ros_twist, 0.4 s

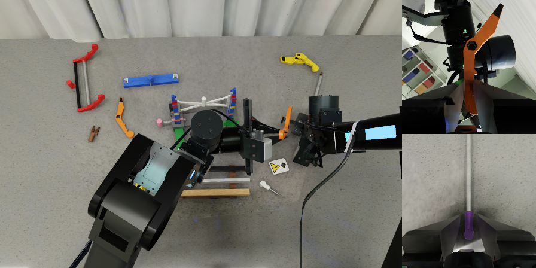R 443 -304 20, 46 -23 -86, -45 -89 0, 26. L 367 -166 176, 3 -100 -4, 78 0 63, 10. Camera 148 36 761, 37 -4 -93, -9 -100 0

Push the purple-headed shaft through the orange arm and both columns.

right_twist: {linear: {x: 0.000, y: -0.002, z: -0.003}, angular: {x: -0.01, y: 0.01, z: 0.00}}
right_gripper: {position: 0.000}
left_twist: {linear: {x: 0.000, y: 0.000, z: 0.000}, angular: {x: 0.00, y: 0.00, z: 0.00}}
left_gripper: {position: 0.000}
